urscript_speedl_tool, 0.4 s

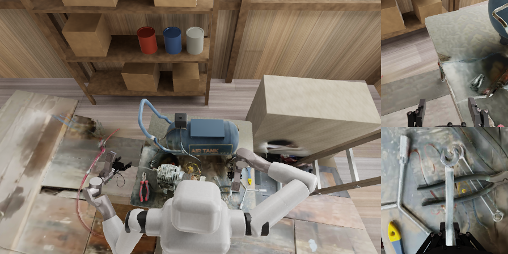R 264 1314 380, -3 98 -17, -97 1 26, 12. L -413 1208 468, 33 57 75, 91 1 -42, 70. Camera 1370, -1 86 51, 100 1 0

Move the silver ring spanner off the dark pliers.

speedl(in_tool([-0.040, -0.040, -0.049, -0.15, -0.01, 1.12]), a=5) # right
rq_move(255) # right
speedl(in_tool([0.000, 0.000, 0.000, 0.00, 0.00, 0.00]), a=5) # left
rq_move(0) # left
